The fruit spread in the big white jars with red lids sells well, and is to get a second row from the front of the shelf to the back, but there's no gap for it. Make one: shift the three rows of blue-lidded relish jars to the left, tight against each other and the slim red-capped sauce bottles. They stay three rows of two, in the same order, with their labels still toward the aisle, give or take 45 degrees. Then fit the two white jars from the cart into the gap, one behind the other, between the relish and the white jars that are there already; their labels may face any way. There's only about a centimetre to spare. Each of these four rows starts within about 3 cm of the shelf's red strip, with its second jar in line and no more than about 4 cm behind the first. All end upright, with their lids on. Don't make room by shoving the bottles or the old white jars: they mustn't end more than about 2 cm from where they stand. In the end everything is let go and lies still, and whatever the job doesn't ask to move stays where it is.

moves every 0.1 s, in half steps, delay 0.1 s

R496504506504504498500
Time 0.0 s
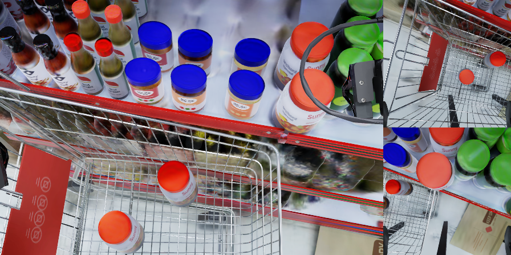C568 R563629320489589545598503518098 L428630292493590544598498520098

R491508509508508495500
R470524518512514495500
R450530524516518497500
R423546536520528500494
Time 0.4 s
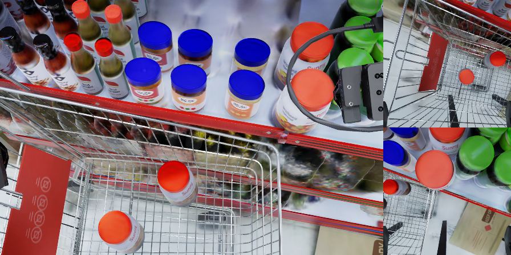C568 R560634320492589544599501516098 L428630292493590544598498520098

R410558549524538502494
R397572558528546502493
R396576566532554503500
R396576574534558503494
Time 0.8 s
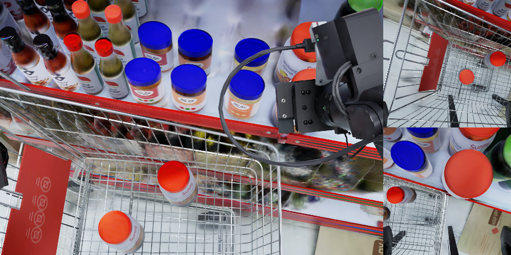C568 R542647322498588548600498508091 L428630292493590544598498520098

R398574574534558503500
R420564574534552505500
R440558571532546507500
R477544566528534506500
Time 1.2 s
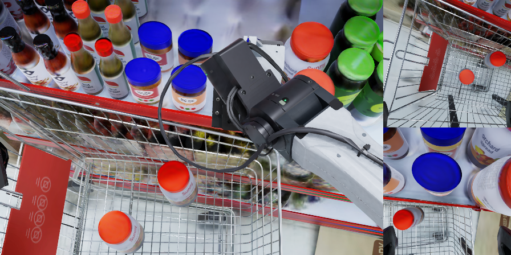C568 R525663330510584554599495489086 L428630292493590544598498520098

R495534560522524506500
R506518545516514503500
R505510537514510501500
R508506527510508499500
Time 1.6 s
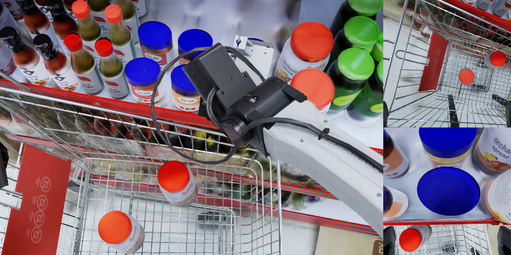C568 R522669336513580559598499479086 L428630292493590544598498520098

R507508519506506498500
R509506515504504496500
R509504511504504496500
R507504509504504496500
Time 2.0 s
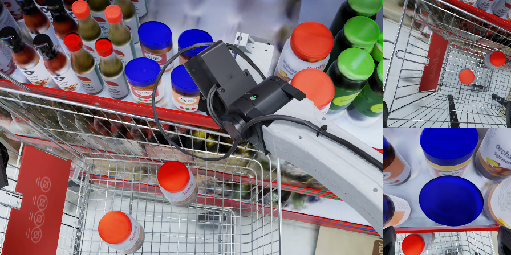C568 R522670338513579560598501478086 L428630292493590544598498520098

R507506507504504496500
R507504507502504496500
R509504507502504496500
R507502507502504496500
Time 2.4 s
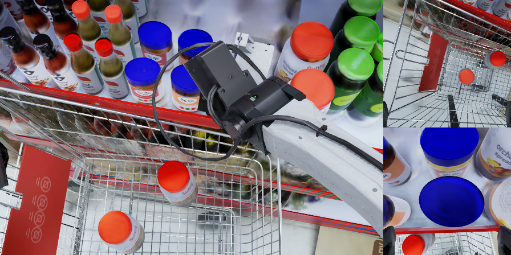C568 R522670338513579560598501478086 L428630292493590544598498520098

R507502507502504496500
R507502507502504496500
R507502507502504496500
R507502507502504496500
R507502507502504496500
R506500504
R504498504
R502496504
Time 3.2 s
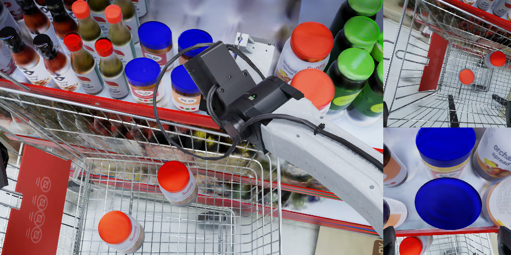C568 R523671339515578560597499477086 L428630292493590544598498520098

R502498502
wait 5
R503512512
R504526522
R505542533500498500500
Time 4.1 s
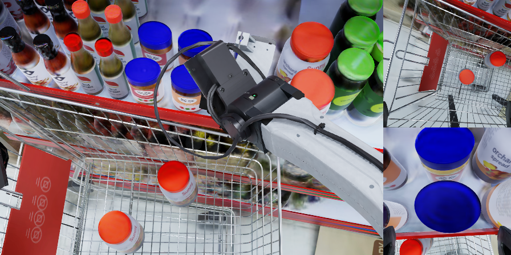C568 R524671340515578561597500476086 L428630292493590544598498520098

R505552537498494502500
R498540530498492502500
R490526525500490504500
R485514515500490504500
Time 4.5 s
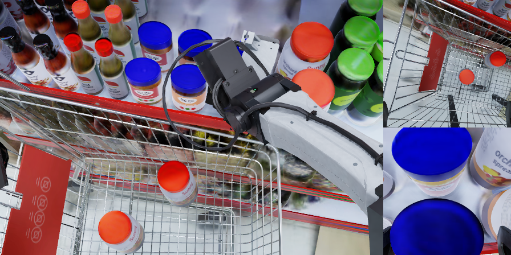C568 R526678345517578560596499474086 L428630292493590544598498520098

R485510509498490504500
R490510503498492502468
R490510499496492502468
R490508497496492502483
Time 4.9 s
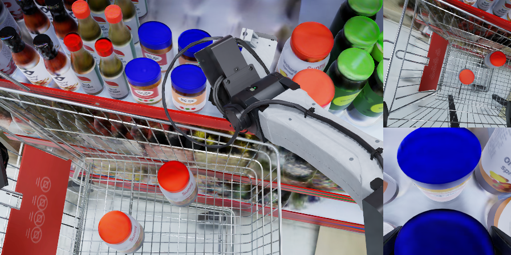C568 R526678347516577562597500475069 L428630292493590544598498520098

R490508497496494502489
R490508497496494502489
R490508497496494502489
R486494499501494512490
R480478498506494523490
R470464502511494541490
R457452505518494556490
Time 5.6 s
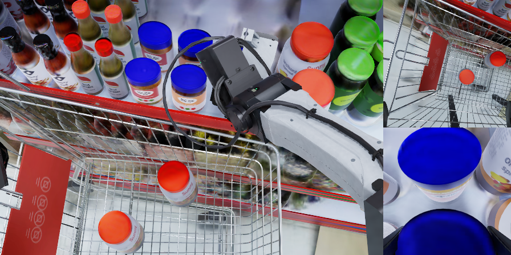C568 R526678347514577562597503475066 L428630292493590544598498520098

R419450514518492556490
R380450522518488552490
R372452524515490539490
R381454527514494529490
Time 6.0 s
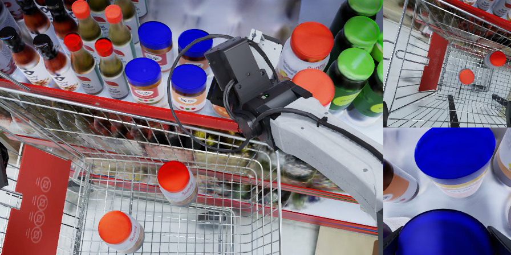C568 R520677347501577564595519476066 L428630292493590544598498520098

R412456523512498523490
R434456519511500519490
R447456516511500517490
R449458514511498517490
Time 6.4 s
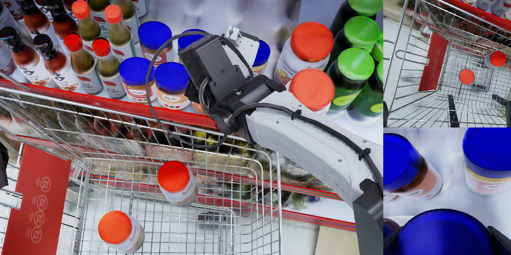C568 R512677348499577564595521477066 L428630292493590544598498520098

R476478504505500508490
R502498496498500500490
R502496496498500500514
R500496496498498500508
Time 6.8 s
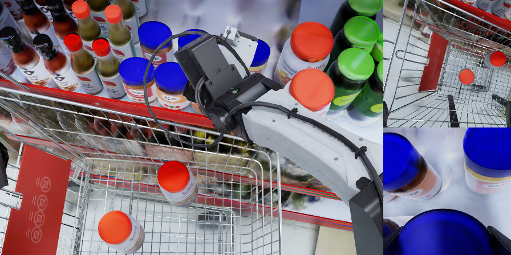C568 R512678348500577564595520476067 L428630292493590544598498520098

R496496496
R496496496
R496496494
R494496494
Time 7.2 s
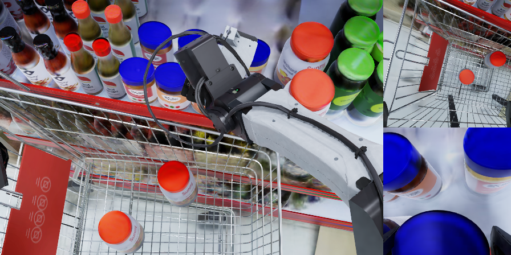C568 R512678348500577564595520476074 L428630292493590544598498520098

R494496494
R497484492
R497474490
R503452486498498498500
R511430485498498496500
R538420501499500484507
R563414513500498474507
